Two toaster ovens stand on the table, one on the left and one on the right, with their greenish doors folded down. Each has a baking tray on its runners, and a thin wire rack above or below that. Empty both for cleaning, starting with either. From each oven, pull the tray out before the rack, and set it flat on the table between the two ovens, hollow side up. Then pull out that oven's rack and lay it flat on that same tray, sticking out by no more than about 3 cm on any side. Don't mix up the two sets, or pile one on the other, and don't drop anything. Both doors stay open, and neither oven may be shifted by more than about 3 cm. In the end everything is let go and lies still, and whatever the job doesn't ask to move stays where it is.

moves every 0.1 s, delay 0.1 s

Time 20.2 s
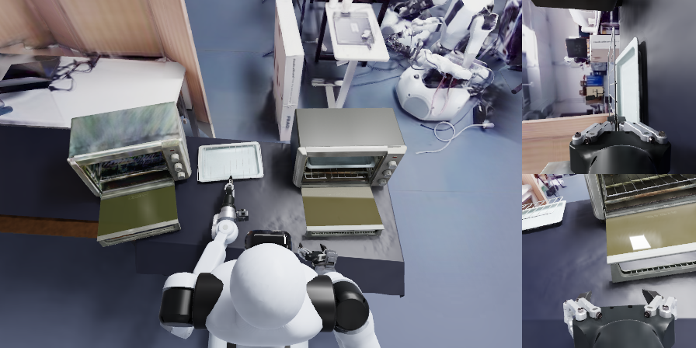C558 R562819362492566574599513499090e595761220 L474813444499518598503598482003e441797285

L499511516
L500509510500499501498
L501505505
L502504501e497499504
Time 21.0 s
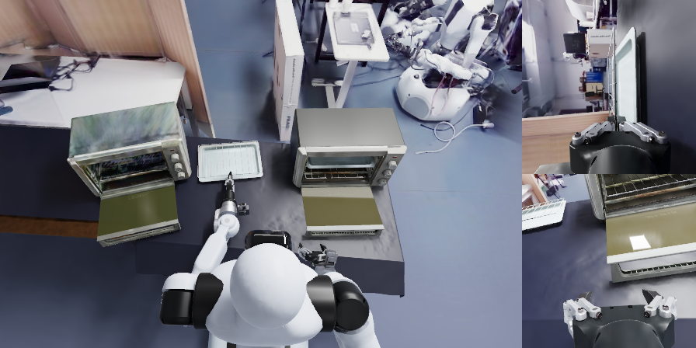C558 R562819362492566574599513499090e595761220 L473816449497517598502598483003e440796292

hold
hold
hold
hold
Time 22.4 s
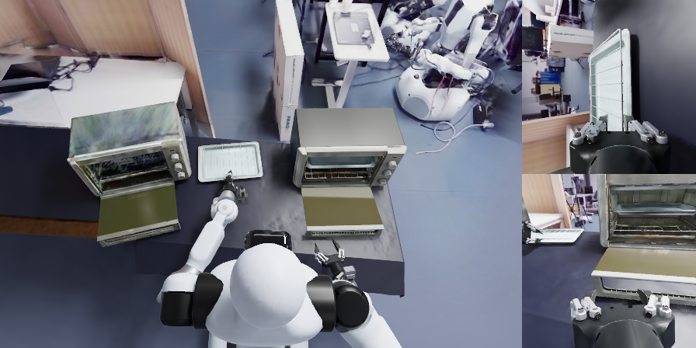C558 R579807362481538591597491524064e612738218 L473820449499554584506584446027e435794302

R534475531509487477476 L502495486496500500500
R528473540507487476474 L504497475
R525475544505487475484 L506493470e503506474
R522476548504487476490 L493488470501501500500e498505467
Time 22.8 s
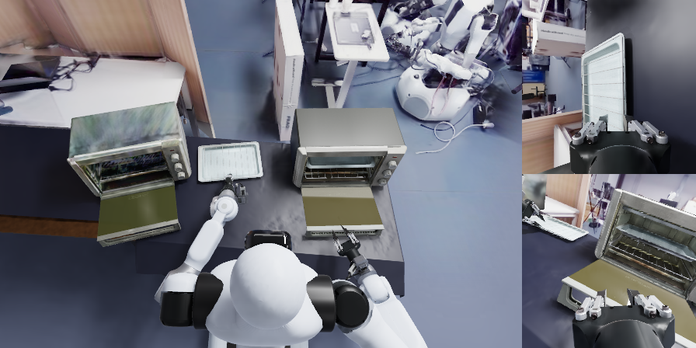C558 R591798376476537590582458539031e624734228 L474817441498557582505582443027e432793299

R522478550504487476500 L479486470502501500500
R521480553504487477500 L462481467503501501500
R521483554503487477500 L459477462504501501500
R522485554503487477500 L456475460503500502500e479490448
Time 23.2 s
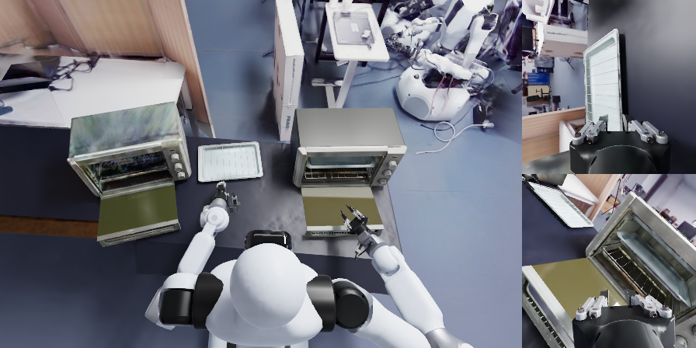C558 R598791396472542586555433551029e639730248 L462810429499553585504585447027e425792285

R523486554503487478500 L457475460503500502500e483487448
R524487553503486479500 L459477466
R524488553503486479500 L463481471501500502500
R525489547502487481500 L474486481
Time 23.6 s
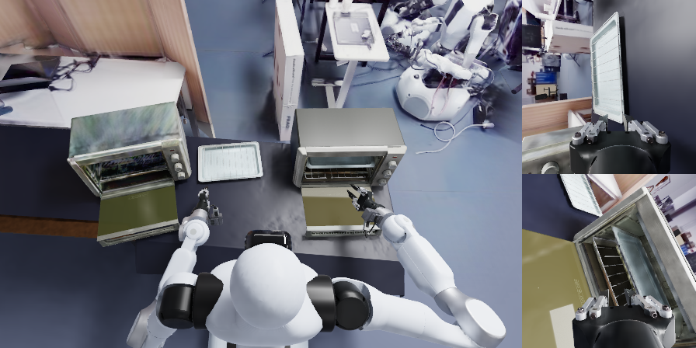C558 R606786417469548582521420555029e648719272 L446801415499551586502586449027e417787269

R523488541502487483500 L483492487
R519491528501491488500 L492497493
R515493518500495492500 L497499497
R508497508500498496500
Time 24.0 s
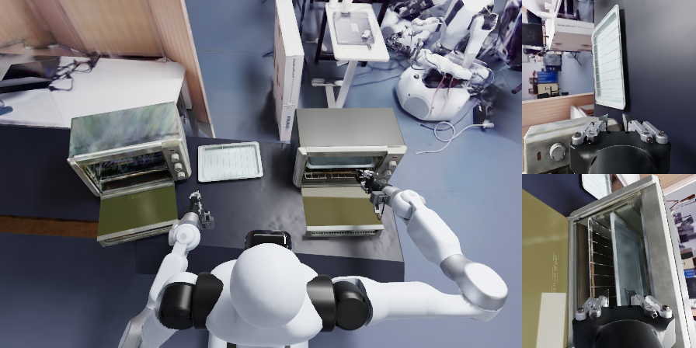C558 R613782428466553578499417556029e649708287 L442799413498550586502586450027e414783264

R503498504
hold
hold
hold
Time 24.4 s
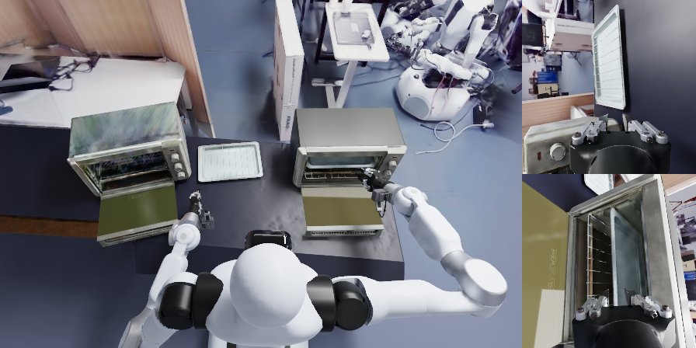C558 R614782429466553578498417556029e649706291 L442799412498551586501586450027e414783264

hold
R498504506
R495508513500499500500
R491515520
R490521525
R489522524
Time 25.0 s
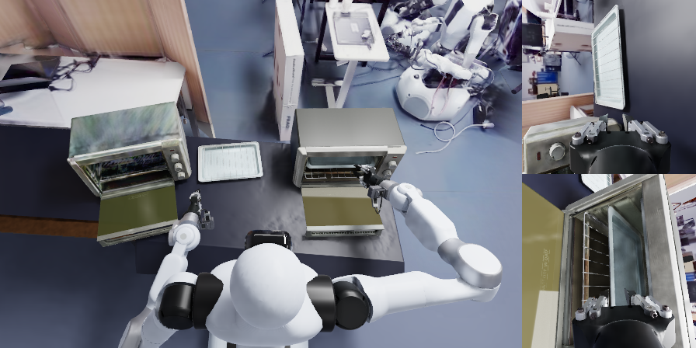C558 R610785438466552578497416555029e647701301 L442799412498551586501586449027e414783264

R491521523
R494514516
R496509510
R499504505499500501472
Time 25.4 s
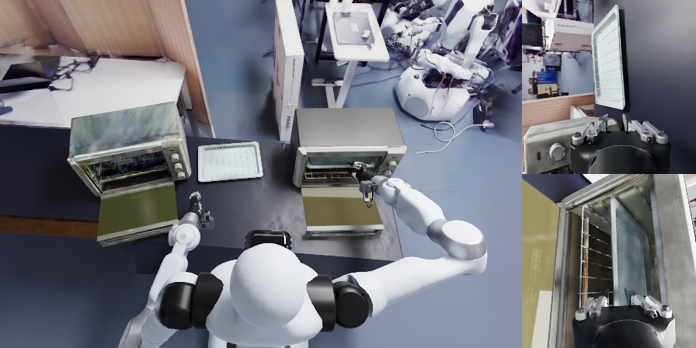C558 R607792444466553578497417556029e643698314 L442799412498551586501586449027e414783264

R499501503500500501472
R501500501500500500482
R500499500500500500491
R500498493500500500491
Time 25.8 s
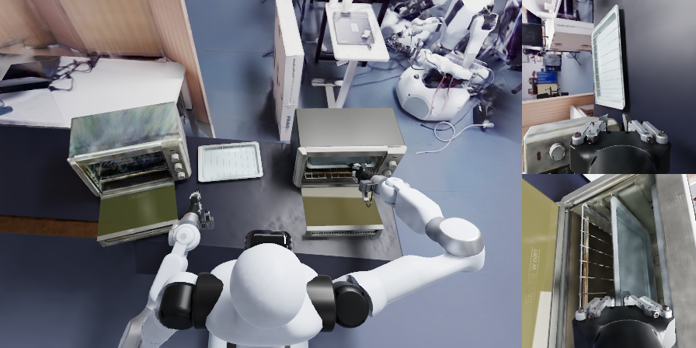C558 R607792445465553577497417556011e643699313 L442799412498551586501586449027e414783264

R501498485500500500491
R502497468
R501495456
R501496446
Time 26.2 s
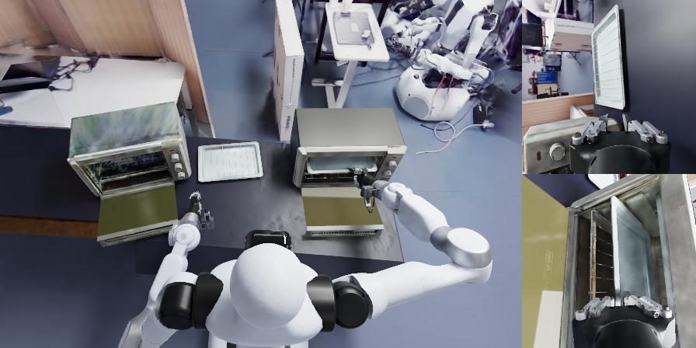C558 R608792433466554577496418556011e646704300 L442799412498551586501586449027e414783264

R502496444
R501496443
R500494444
R499493442
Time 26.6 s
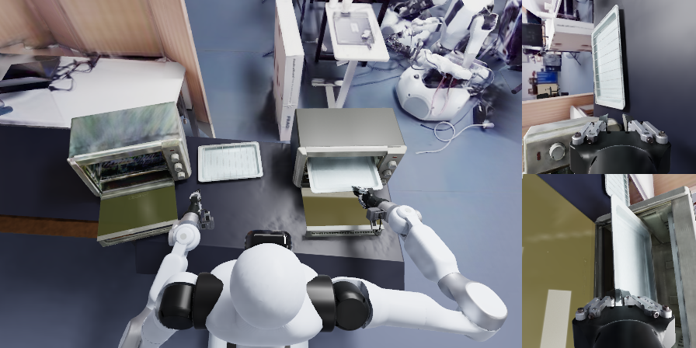C558 R609793409466555577496418557011e646721268 L442799412498551586501586449027e414783264

R499493440
R500494444
R501495448
R500496463
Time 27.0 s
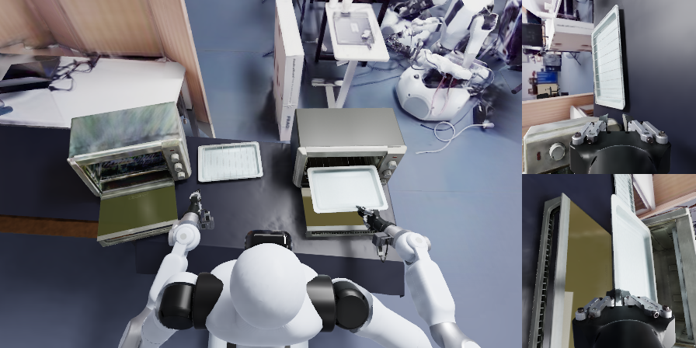C558 R610792386466554577497417556011e635734243 L442799412498551586501586449027e414783264

R500497476
R498496490
R499498497
R499498500
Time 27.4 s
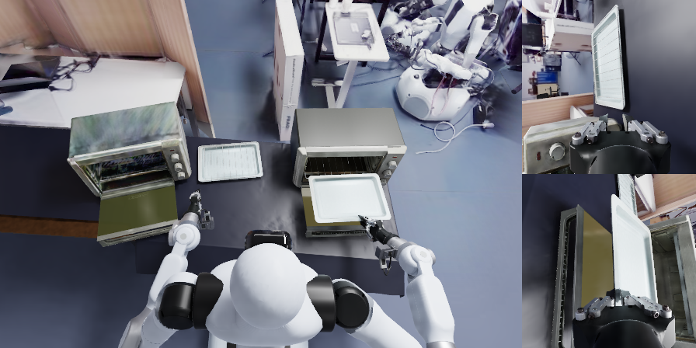C558 R610791380466554577497417556011e629735234 L442799412498551586501586449027e414783264

hold
R499498500
R499498500
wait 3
R495501495
R489504490500499500491
R475509481500496500491
R464512475499493500491
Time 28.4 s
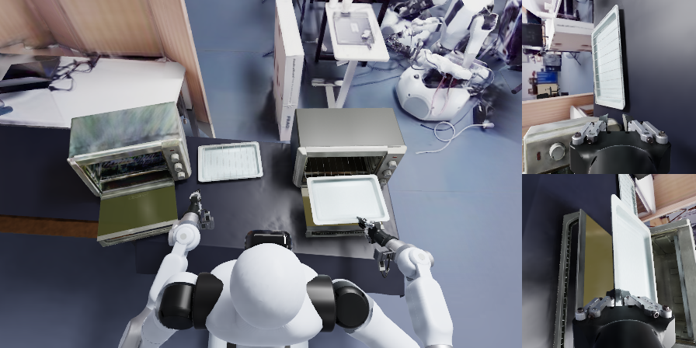C558 R605792376464553577496417555011e627735231 L442799412498551586501586449027e414783264

R451516473499490501491
R444516475499489501491
R438515480498487501491
R437512485499486500491
